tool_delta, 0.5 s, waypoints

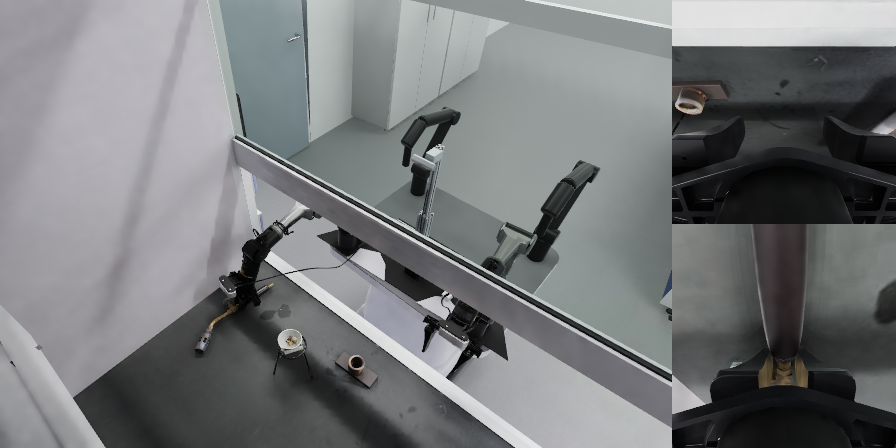R -325 1137 802, -32 91 -28, 65 -1 -76, 20. L 278 1002 538, -38 81 -44, 75 0 -66, 83. Camera 1155, 0 69 73, 100 0 0

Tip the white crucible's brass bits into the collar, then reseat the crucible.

R504497496500502500525 L501500500500500500501
